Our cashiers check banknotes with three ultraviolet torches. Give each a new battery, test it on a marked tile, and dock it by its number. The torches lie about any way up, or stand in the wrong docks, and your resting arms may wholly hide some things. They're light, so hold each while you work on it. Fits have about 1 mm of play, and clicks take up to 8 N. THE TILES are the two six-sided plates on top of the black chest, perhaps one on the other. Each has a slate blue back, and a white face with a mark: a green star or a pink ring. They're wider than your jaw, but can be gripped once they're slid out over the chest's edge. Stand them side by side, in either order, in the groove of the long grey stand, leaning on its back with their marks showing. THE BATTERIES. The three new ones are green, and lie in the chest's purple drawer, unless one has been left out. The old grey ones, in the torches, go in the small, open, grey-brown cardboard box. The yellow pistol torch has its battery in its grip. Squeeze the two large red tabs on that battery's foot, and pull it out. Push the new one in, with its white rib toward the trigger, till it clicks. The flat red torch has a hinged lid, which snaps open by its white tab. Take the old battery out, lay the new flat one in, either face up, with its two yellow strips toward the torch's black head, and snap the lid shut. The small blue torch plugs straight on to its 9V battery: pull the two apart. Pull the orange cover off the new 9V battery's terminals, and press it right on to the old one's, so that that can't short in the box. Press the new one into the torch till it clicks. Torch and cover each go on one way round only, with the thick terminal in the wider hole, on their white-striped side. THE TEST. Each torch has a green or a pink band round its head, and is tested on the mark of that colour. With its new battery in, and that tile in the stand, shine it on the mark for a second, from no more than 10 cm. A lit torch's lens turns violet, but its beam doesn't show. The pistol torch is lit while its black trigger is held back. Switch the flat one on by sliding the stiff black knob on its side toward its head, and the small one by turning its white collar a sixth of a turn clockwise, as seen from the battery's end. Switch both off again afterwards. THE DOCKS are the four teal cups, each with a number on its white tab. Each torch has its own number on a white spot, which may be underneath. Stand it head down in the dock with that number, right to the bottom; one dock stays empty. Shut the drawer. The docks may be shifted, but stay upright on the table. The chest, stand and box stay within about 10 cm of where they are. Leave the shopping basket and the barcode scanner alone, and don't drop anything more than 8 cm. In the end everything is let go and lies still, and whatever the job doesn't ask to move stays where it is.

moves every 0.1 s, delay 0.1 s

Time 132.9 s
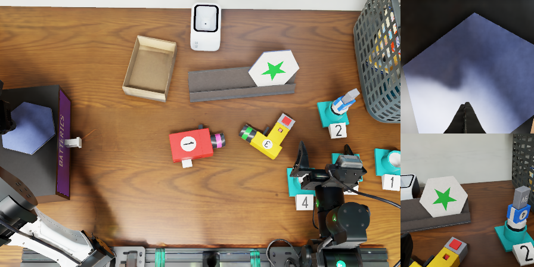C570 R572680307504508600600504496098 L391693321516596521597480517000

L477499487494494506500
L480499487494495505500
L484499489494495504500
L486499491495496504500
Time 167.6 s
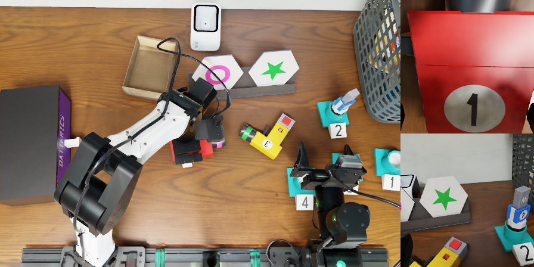C570 R572680307504508600600504496098 L493718319501600505518504402095

L501512496496500500500
L501511495496500500500
L501511495495500500500
L501509496496500500500
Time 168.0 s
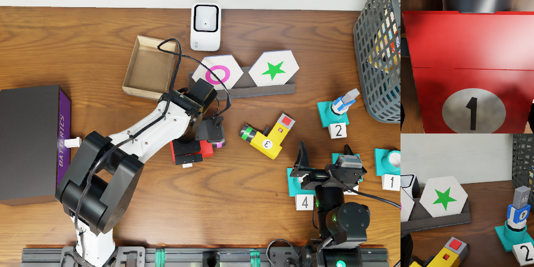C570 R572680307504508600600504496098 L493719318500600504518504402095

L501505498
hold
hold
hold
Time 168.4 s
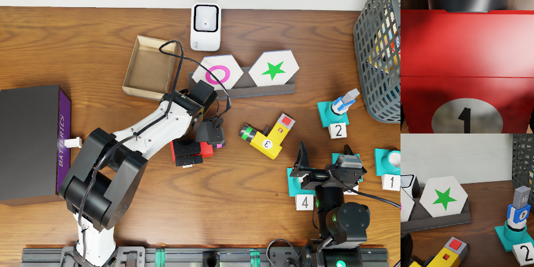C570 R572680307504508600600504496098 L493721318500600501518501402095

hold
hold
L500499501500500500460
L500499501500500500460
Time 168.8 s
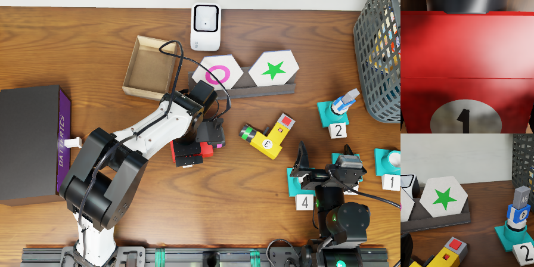C570 R572680307504508600600504496098 L493721317501600501518501402085

L501499501500500500460
L501499501501500500460
L501499502501500500460
hold
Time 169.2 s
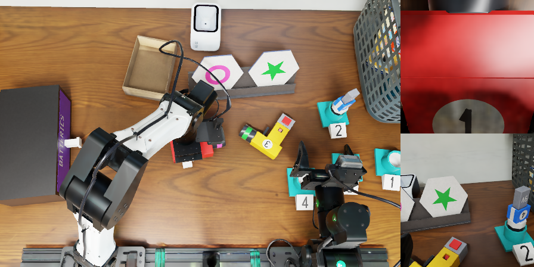C570 R572680307504508600600504496098 L493721317501600501518501402075

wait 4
R495498504493499505472 L501485502501500499490
R490496508487497510471 L501470503502500498490
R486490511483496514486 L507464509510500492490
R485485512484496516500 L514460518519501486490
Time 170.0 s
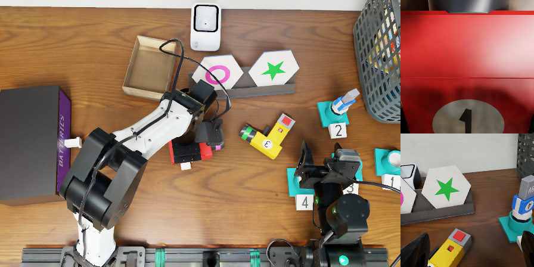C570 R570682309502517598600506497070 L492720316499600498518498402075

R484485512484496518500 L515461519523501482490
R482485512484495518500 L511467512521501482490
R480485512484495519500 L509476507519502483490
R480484513484495519500 L508479506519502484490
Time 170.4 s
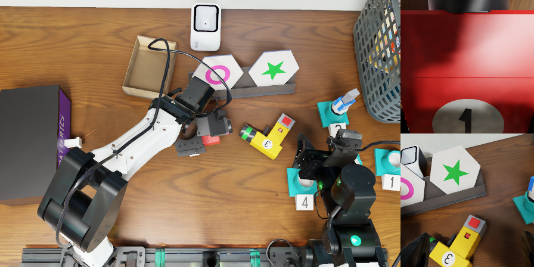C570 R566680312494542590598522496070 L498711323516596522519519404075

R480484513484495519500 L508476508519502484490
R480483513484495519500 L508474509520502483490
R481483513484496519500 L509473510521502482490
R481483513485496520500 L508473510520502483490
